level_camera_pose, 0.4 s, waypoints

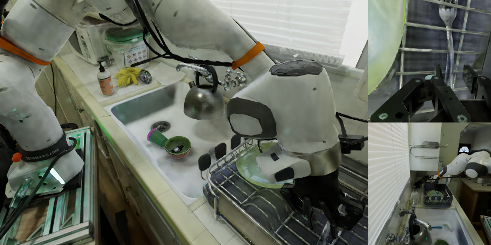R 263 436 218, 31 92 -23, 67 -38 -64, 35. Camera 682, -3 58 81, 100 5 0
R566609304531592477567462436035

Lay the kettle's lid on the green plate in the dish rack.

R564610304530592476567462436034
